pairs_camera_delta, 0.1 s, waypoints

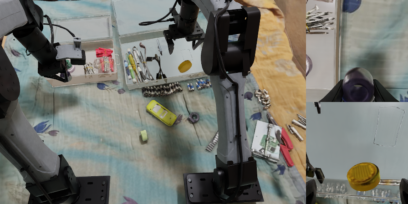R 108 -200 733, -2 51 86, 97 -21 15, 90. L -291 -89 646, 11 46 88, 26 84 -47, 31. Camera 638, 2 -50 -87

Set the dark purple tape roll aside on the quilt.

R: position x=+0 y=-1 z=+0 rotation rx=-0.1 ry=-0.3 rz=-0.1 grip=-1 | L: position x=+10 y=+21 z=-23 rotation rx=+4.9 ry=-2.7 rz=-0.8 grip=-31
